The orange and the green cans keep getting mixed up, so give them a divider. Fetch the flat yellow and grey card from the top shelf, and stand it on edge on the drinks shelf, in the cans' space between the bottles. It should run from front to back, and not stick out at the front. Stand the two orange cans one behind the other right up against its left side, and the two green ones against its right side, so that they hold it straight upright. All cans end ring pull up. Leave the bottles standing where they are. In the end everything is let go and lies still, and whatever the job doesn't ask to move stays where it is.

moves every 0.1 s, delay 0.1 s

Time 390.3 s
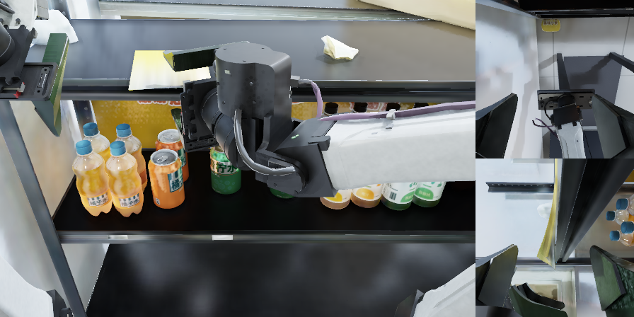C536 R477562383464502593502600499084 L431568359502590544600499497087

hold
hold
hold
R500501500499500499460
R500501500499500499460
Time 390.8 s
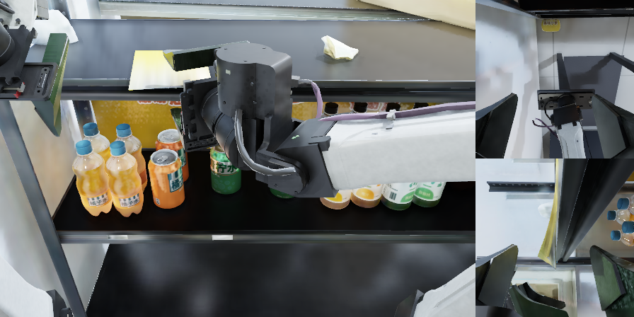C536 R477562383464502593502600499076 L431568359502590544600499497087

R500501500499500499460
R500501500499500499460
R500501500499500499462
R500501500499500499483
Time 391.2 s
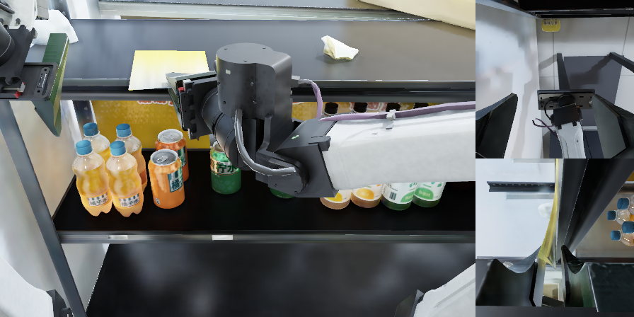C536 R477562383464502593502600499010 L431568359502590544600499497087

hold
hold
hold
R500491498502500500498
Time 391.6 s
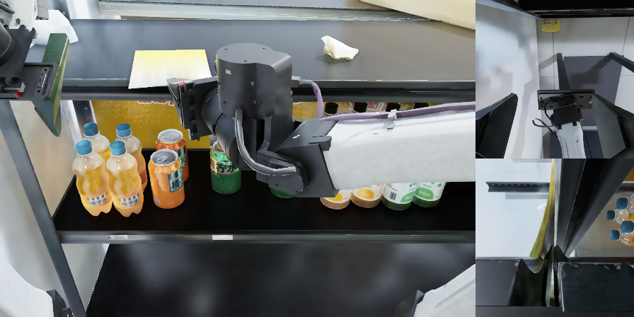C536 R477562383464502593502600498003 L431568359502590544600499497087

R500482495504499500498
R501475487507498499498
R501467480510497499498
R502468479510497500498
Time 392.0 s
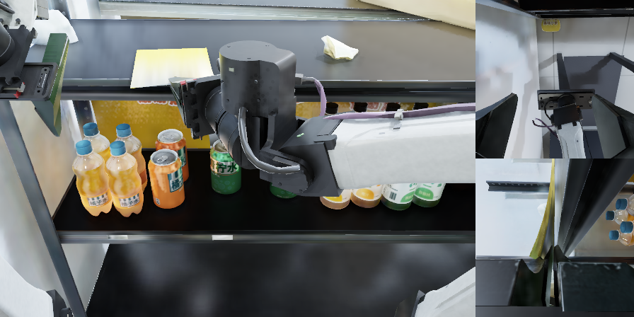C536 R478561382464501593504600500003 L431568359502590544600499497087

R500474481508498500498
R499482486507499500498
R499488489506500499498
R501488490505500500498
